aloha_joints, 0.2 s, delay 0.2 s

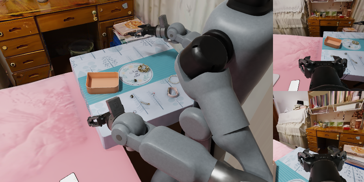R joints -60 78 25 96 12 -26 -5, 664 -213 185, 95 15 -26, 15 -99 -3, 102. L joints 129 -70 -73 -136 -29 30 30, 307 341 191, 79 -22 -57, -27 -96 0, 102. Camera -206 677 904, 48 -52 -71, -73 -68 0
[2.244, -1.228, -1.282, -2.367, -0.505, 0.518, 0.519, 1.00, -1.053, 1.365, 0.443, 1.670, 0.213, -0.461, -0.081, 1.00]

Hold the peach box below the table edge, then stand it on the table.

[2.239, -1.149, -1.275, -2.345, -0.481, 0.527, 0.547, 1.00, -1.037, 1.273, 0.416, 1.679, 0.231, -0.504, -0.219, 1.00]
